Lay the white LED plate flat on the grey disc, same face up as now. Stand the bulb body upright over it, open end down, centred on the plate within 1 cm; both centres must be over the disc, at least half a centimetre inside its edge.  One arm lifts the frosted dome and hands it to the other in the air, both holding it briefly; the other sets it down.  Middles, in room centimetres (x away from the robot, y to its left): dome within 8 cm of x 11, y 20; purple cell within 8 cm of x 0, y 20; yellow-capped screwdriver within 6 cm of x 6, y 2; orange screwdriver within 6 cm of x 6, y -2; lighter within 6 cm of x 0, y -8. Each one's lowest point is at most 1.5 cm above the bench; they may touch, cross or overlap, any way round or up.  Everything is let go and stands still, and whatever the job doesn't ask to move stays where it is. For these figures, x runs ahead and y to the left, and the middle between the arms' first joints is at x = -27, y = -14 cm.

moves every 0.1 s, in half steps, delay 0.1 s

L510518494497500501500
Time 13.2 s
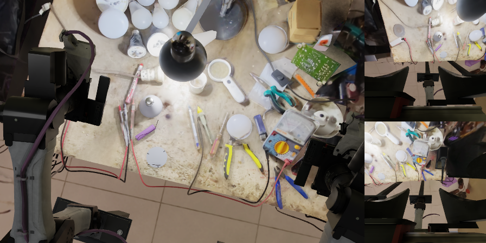C578 R574707270515588545595499470087 L444706310513588547596500473087

L522536490
L540562479495500501500
L552574468495498501500
L558586460494496503500
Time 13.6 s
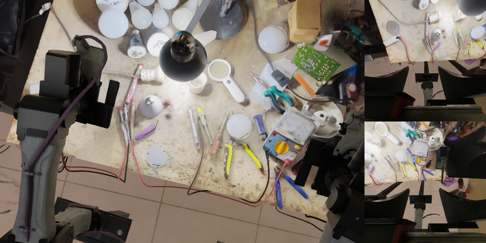C578 R574707270515588545595499470087 L449716308514590542596498472087

L560594461492494505500
L559600463492492505493
L558600465492490505493
L556600464494490503496
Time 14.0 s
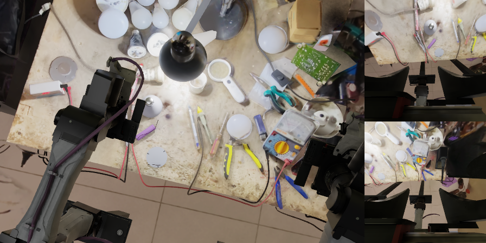C578 R574707270515588545595499470087 L460734302513593535595499469083

L557600466494490503500
L557602466494490503500
L559604467491490504500
L553608469490490506500
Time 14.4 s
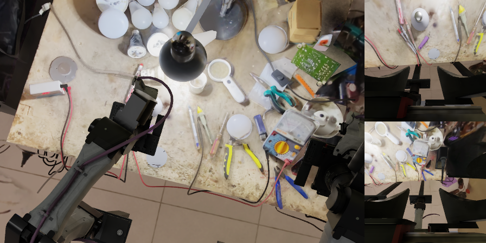C578 R574707270515588545595499470087 L471752296511594531595498470081

L551606469490490506500
L539584477492492505500
L532564482492492505500
L517532491498494503500
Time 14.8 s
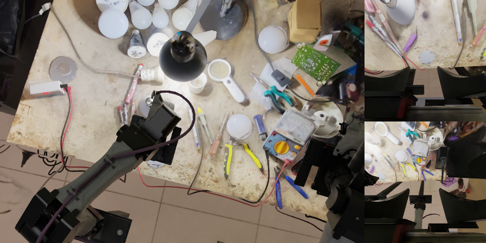C578 R574707270515588545595499470087 L479769291508597524596499472081

L508514498
L503502502
L502502504
L502502504
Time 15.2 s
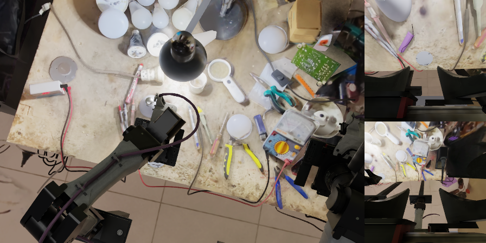C578 R574707270515588545595499470087 L481772290507597523596499474081

L502502504
hold
hold
hold
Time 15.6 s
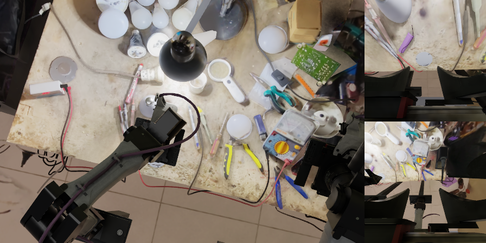C578 R574707270515588545595499470087 L481772290507597524596500474081

hold
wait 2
L500516500
L500534500
L498548499
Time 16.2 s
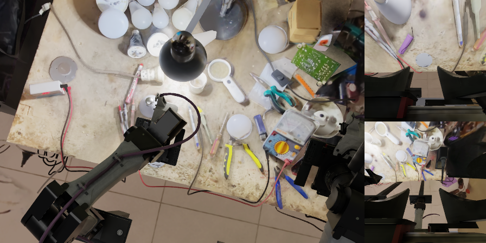C578 R574707270515588545595499470087 L482773291507596525596499474081

L498552496
L498546496
L498538496
L497522498
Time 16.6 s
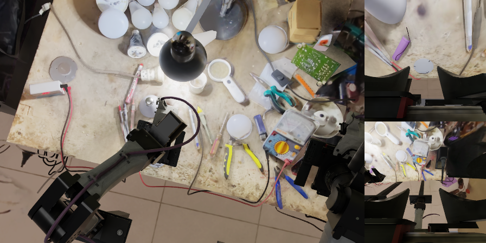C578 R574707270515588545595499470087 L481782291507597525596500474081

L498510499
L497508498
L495508497
L495508497
L495508497
L495508497
L495508497
L495508497
L495508497
L495508497
L495508497
L495508497
L495508497497500501494
L495508497497500501494
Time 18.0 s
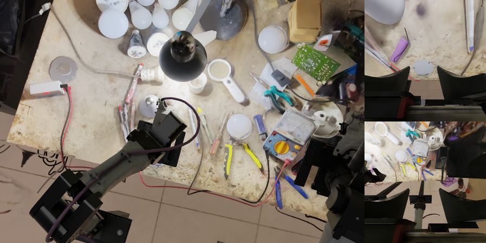C578 R574707270515588545595499470087 L482783291508596525596499474080

L495508497497500501488
L496508495497500501488
L494508494496500502488
L495508492496500502488
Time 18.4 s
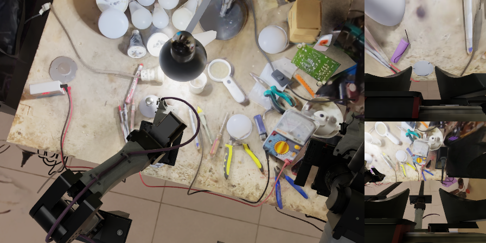C578 R574707270515588545595499470087 L482783292508596526596499474066

L495508492496500502488
L495506492496500502488
L495506492496500502488
L495506492496500502494
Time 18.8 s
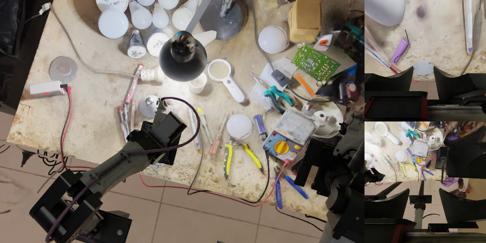C578 R574707270515588545595499470087 L482783292508596526597499474059

L495506492496500502494
L495506492496500502494
L495506492496500502504
L495506492
L495506492
L495506492
L495506492
L495506492
L494506494
L495506492
L495506492
L494506494
L495506492
L495506492
L495482492
L495456492
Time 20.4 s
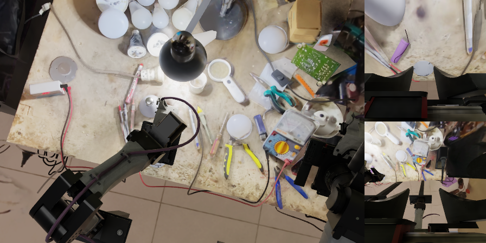C578 R574707270515588545595499470087 L482783292508596526597499474059

L499418497
L515380514506500494500
L525354547517500482500
L516350563519500479500
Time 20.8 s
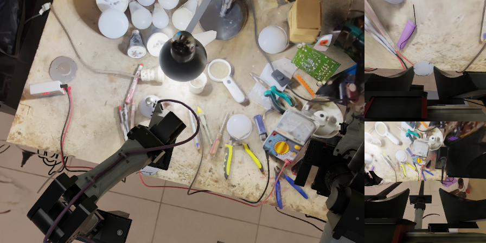C578 R574707270515588545595499470087 L477775287499599517596506474059

L483376580516500484500
L457396596513500487500
L436416613513502487500
L424428620513506489500
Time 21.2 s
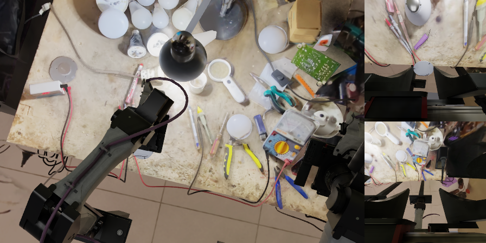C578 R574707270515588545595499470087 L472760298502598521598503480059

L416444622510508492500
L413452620509510493500
L412456622509510493500
L409456623510510494500
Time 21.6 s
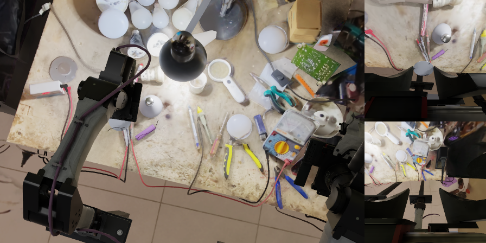C578 R574707270515588545595499470087 L455756317502598521599501485059

L406458621512510495500
L402460619512508495500
L397464616512508495500
L394468616514506496500
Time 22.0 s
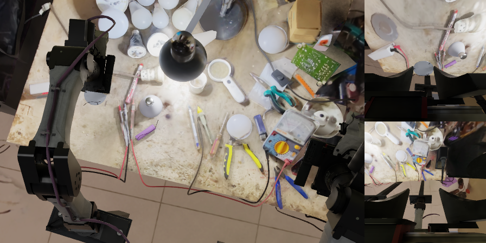C578 R574707270515588545595499470087 L438755335502598521599500487059

L391478610514504496500
L389486606514504496500
L404504592514502496500
L419518578514502496500
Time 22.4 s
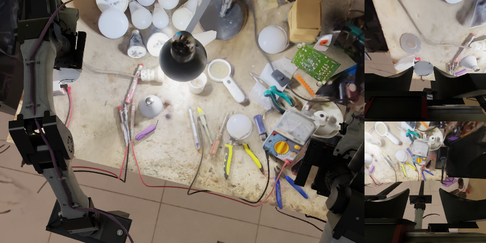C578 R574707270515588545595499470087 L419758351503598521600500490059

L448524557513504498500
L465524547513506498500
L477522540513506498500
L480526534513506498500
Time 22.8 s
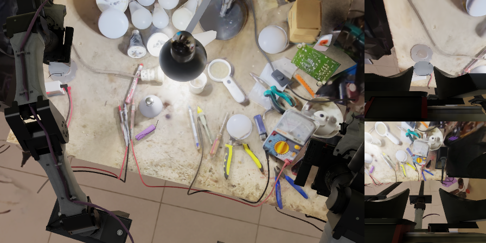C578 R574707270515588545595499470087 L410768358503598522600499491059

L485534526511506497500
L488546512506504497500
L495550504
L496548502
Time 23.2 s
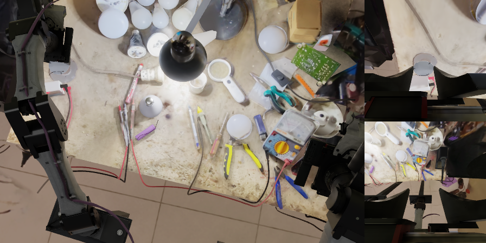C578 R574707270515588545595499470087 L407776362503597526599500490059

L498524503
L497502505504504498500
L498488508506502497500
L498488508506502497500
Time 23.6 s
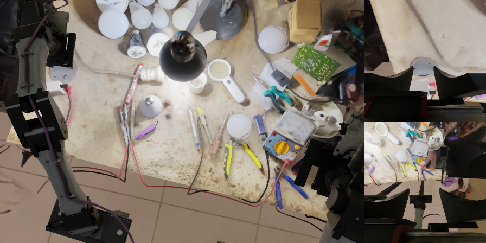C578 R574707270515588545595499470087 L407782361503597524599499490059

L496488507505502499500
L496488507505502499500
L498488508505502499500
L498488508
L497488505
L499490506
L498490503
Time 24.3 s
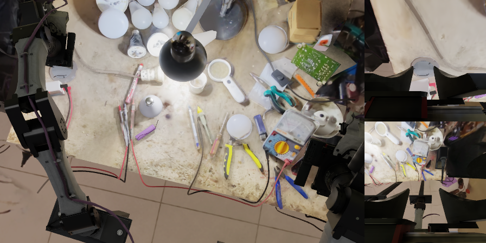C578 R574707270515588545595499470087 L407782361504597526599499489059

L499490502
L500490500
L500490500
L500492500
L500490500
L500492500
L500492500
L500492500
L500492500
L499492502
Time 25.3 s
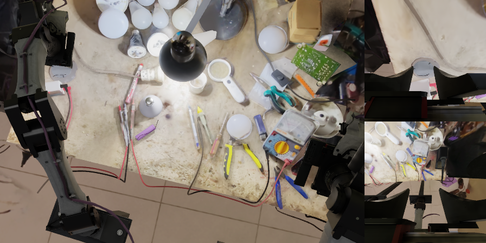C578 R574707270515588545595499470087 L407782362504596526599499489059

L500494500
hold
hold
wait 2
L500500500500500500528
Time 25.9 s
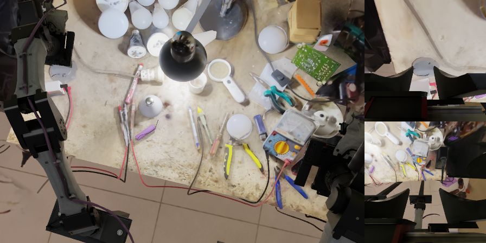C578 R574707270515588545595499470087 L407781362504596527599499489059

L500500500500500500528
L500500500500500500519
hold
hold
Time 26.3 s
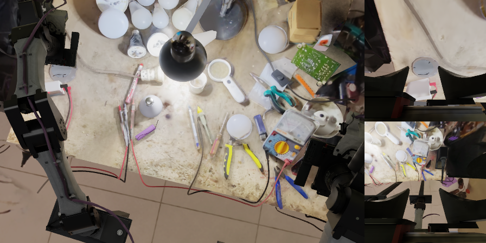C578 R574707270515588545595499470087 L407781362504596527599499489086

hold
L500476500
L500452500
L509420501
L518396508511500502500
L548400489524500503500
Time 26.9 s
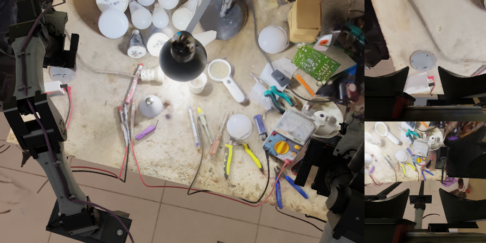C578 R574707270515588545595499470087 L408776357506598521599497489086

L572414473537500501500
L608440438535500495500
L626464421532500493500
L633486416527500490500
